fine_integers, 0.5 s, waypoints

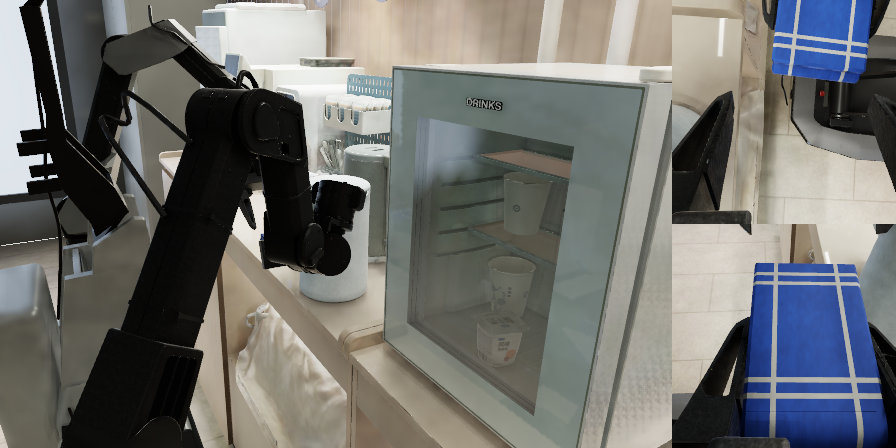R 285 44 163, 4 95 -32, 100 -4 0, 52. L 294 107 194, 4 -64 -77, -100 -7 1, 69. Camera -4 -720 494, 43 84 -33, 89 -45 1
28499,4406,16348,-14774,-14243,-10640,5191,29439,10750,19355,18891,-17572,6728,6865

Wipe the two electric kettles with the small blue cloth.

26679,-4756,22348,-19072,-11301,-12848,1080,31248,16557,19355,23797,-12841,9110,4032
